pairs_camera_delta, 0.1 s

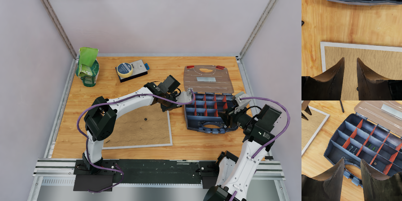R 323 53 819, -45 -49 75, 87 -45 23, 30. L 104 38 964, 52 28 80, 8 92 -38, 19. Camera 969, -2 -49 -87

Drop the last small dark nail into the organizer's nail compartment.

R: position x=+0 y=+0 z=+0 rotation rx=-0.2 ry=+0.0 rz=+0.1 grip=+1 | L: position x=-49 y=+17 z=-8 rotation rx=-0.1 ry=-4.4 rz=+9.2 grip=+1
